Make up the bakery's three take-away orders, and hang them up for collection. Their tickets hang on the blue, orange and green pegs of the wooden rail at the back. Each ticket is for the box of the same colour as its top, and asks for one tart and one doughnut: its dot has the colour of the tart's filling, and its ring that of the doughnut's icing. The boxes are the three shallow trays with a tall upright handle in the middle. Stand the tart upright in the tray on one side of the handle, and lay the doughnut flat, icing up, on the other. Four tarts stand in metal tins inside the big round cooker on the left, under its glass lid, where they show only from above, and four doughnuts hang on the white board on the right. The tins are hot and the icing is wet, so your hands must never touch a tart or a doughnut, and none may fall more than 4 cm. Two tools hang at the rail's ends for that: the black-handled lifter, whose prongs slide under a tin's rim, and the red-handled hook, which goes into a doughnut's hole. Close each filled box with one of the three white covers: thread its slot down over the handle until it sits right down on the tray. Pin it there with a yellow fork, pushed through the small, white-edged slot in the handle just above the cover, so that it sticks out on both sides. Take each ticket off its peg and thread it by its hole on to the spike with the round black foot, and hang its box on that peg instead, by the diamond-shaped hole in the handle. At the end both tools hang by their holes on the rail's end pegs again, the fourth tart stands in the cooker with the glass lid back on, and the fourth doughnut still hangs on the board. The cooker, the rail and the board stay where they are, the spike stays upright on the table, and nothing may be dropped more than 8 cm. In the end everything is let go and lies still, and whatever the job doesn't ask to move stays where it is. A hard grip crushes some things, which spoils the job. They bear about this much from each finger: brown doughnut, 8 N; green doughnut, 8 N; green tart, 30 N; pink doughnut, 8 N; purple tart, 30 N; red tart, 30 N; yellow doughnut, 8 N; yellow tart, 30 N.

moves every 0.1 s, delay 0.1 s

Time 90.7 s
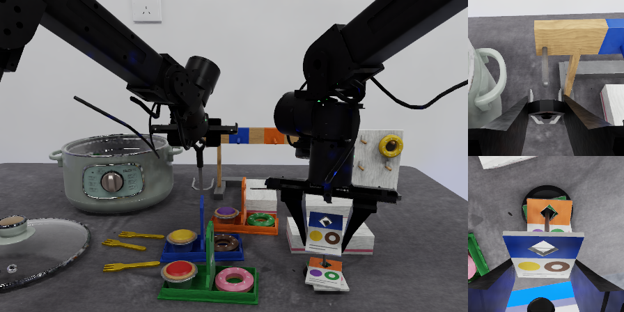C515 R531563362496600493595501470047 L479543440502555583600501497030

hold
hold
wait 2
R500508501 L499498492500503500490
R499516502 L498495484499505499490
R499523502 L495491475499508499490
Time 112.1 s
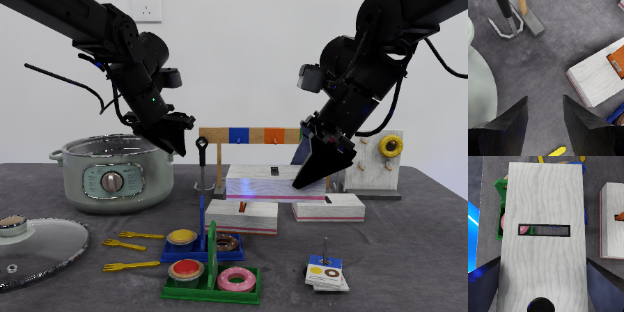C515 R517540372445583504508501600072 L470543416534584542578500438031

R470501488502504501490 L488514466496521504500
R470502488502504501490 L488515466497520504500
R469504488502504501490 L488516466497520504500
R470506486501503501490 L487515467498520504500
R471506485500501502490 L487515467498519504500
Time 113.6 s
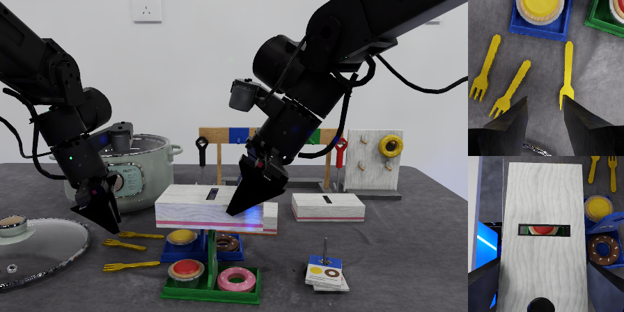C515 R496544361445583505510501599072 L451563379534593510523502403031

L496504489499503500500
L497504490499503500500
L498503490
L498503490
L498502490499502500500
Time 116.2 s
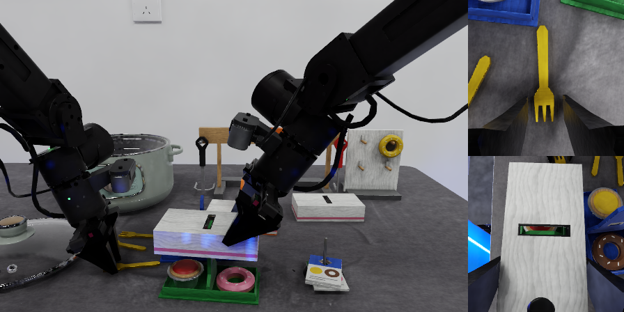C515 R495556362442581507510499599072 L452577372534594506517500401024

R503535498 L500500501500500500482
R501532501 L500500501500499500483
R501524501 L500500500500499500483
R502518500
R502509500 L500491499500500500490
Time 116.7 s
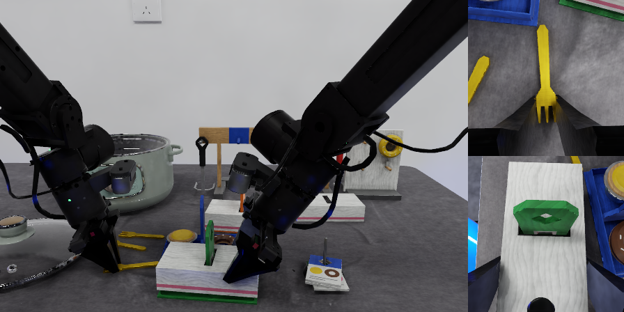C515 R495569361443582506510500599072 L452577372534594506517500401017

R502506499499500499490 L500482498499501501490
R502503499499500499514 L500472503499503501490
R503503499499500499510 L501469506499504500490
R503503499499500499508 L503470513500506500490
R503503498 L506474519499508501490
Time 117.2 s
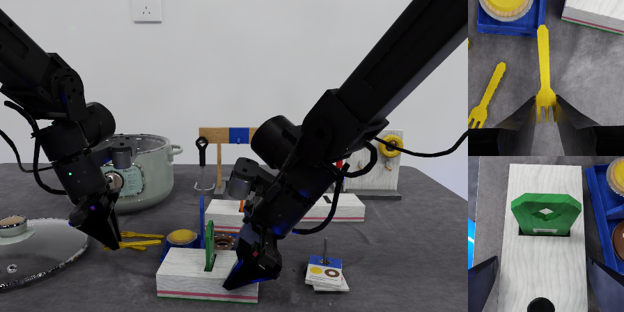C515 R495570361443582506510500599081 L453567375534594505514500401017

R503494497 L510481526499509501490
R503484497 L512487528499509501490
R503473498 L514493529499508501490
R503468498499499500500 L516496530500508501490
R511467498 L516499527500507501490
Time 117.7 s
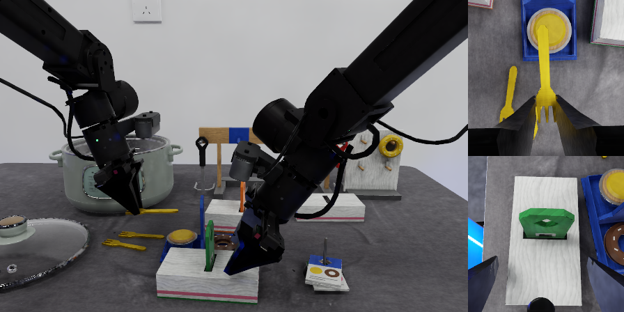C515 R496563361443582506511500599081 L459560389533594501502500400017

R518468498499500499500 L516501525500506501490
R516477497 L511502518500505501490
R509490497 L513503519500505501490
R503499497 L517505523500505501490
R501500498 L522508525500505501490
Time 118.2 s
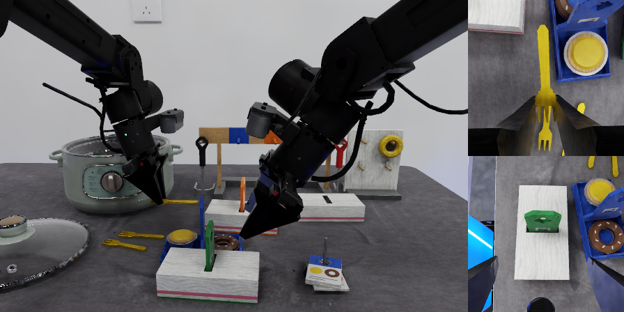C515 R501552361444582507512500599081 L467560400533594499494501400017

L521508521499505502490
L514506514499503502490
L510506510
L509506510500502501490
L510506510
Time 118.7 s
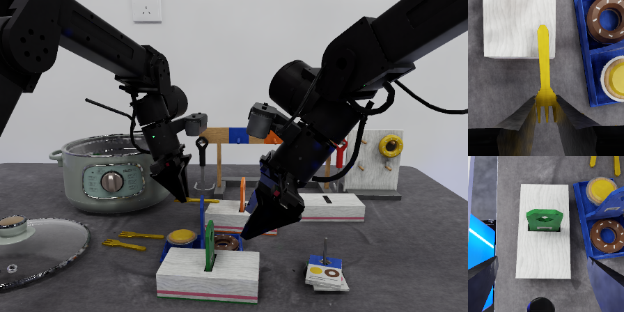C515 R501552361444583506511500599081 L476563409533595497489500401017

L509506508
L507504506
L505504505
L505503505
L505503505500501501490
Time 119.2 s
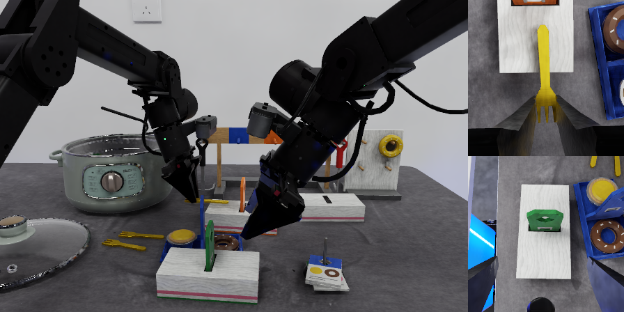C515 R501552361444582506511501599081 L480565412533594497487501401017

L505504504
L504504503
L501503502
L500502501
hold
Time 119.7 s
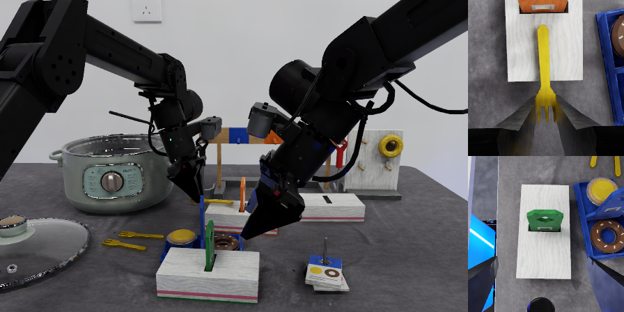C515 R501552361444582506511501599081 L482565414533594497486501401017

L499502500
L499502500
L499502500
hold
hold
hold
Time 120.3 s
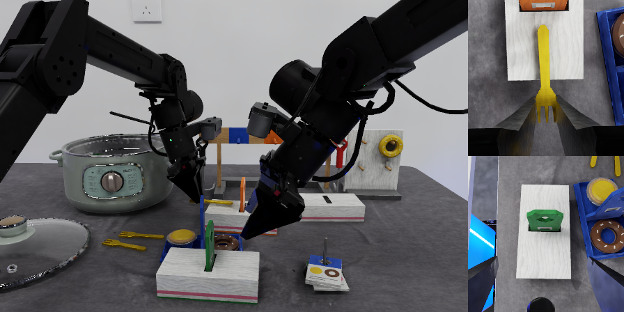C515 R501552361444582506511501599081 L481566414532595496486501401017

hold
R501500507500499501500 L506503501501501500490
R501499514 L511505501
R503500524500499502500 L515504500
R504499529 L514502499
R505499532500499503477 L513500498
R505499531500499503477 L514500498
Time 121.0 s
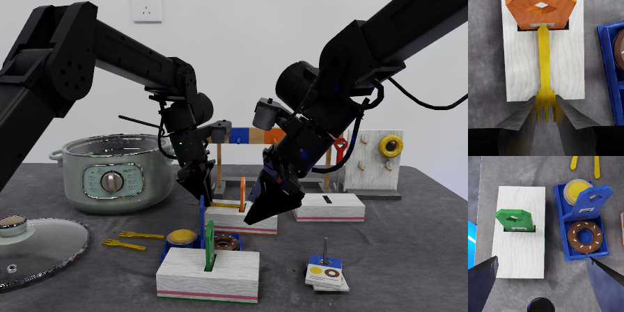C515 R502551371441581506511501599076 L486567413532595497485501401017

R505500531500500503487 L521500498
R504500531500500503500 L526500498
R504500532499500503500 L523500497
R504501532499500504500 L517500497
R504501531499500504500 L507500500
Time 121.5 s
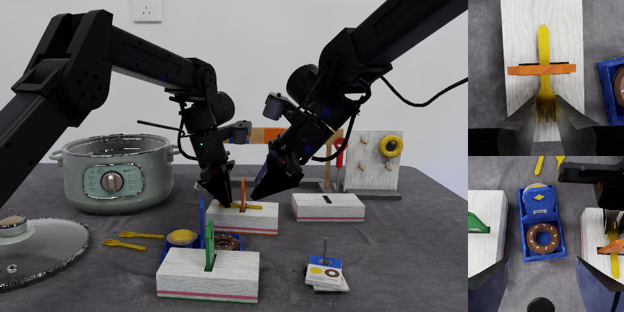C515 R505550388437577507512500599058 L497567411532595497485502401017

R503502531499500503500 L501501501
R502502531499500502500 L499501501500500500514
R502503531499500502500 L499501501500500500511
R501504531500500502500 L498500500499500500509
R499505532500501502500 L498500499
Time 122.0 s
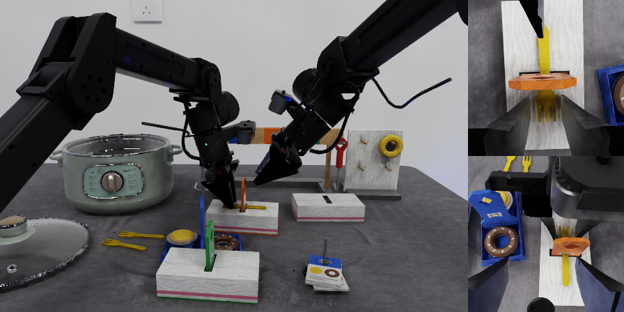C515 R507549404433574509514500599058 L498567411532595497485502401027

R499504518 L495491499
R499504504 L493481500500501500500
R499503498 L488470500501502501500
R499503498 L484465498501503501500
R499503498 L476473493501504503500
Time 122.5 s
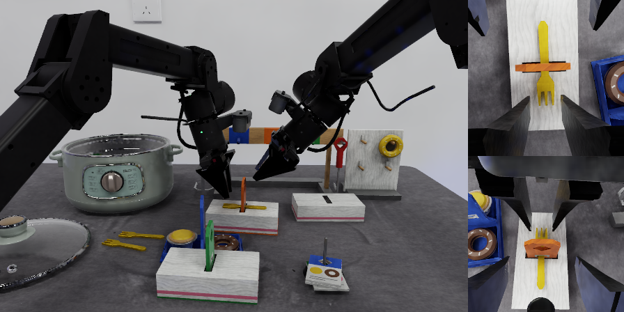C515 R507550411432573510514499599058 L495560412531595496485501401027

R499503499 L471481490502505503500
R499503499 L468491488502506503500
R499502499 L468498489503506503500
L468503488503505503500
L468504487503505503500
